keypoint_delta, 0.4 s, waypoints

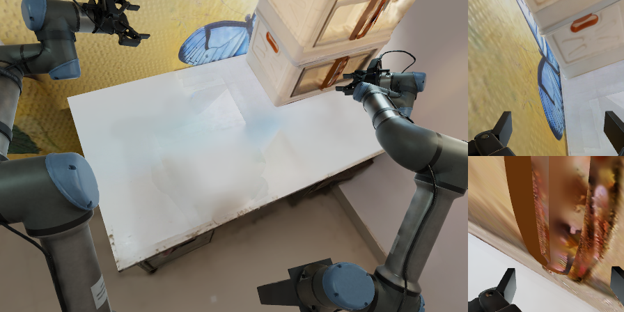R 598 883 868, -69 58 43, 53 1 85, 88. L -202 632 793, 72 40 56, 39 43 -81, 88. Camera 1002, 12 88 46, 99 -14 0

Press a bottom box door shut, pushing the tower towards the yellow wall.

R508456450499500499498500500 L500500500
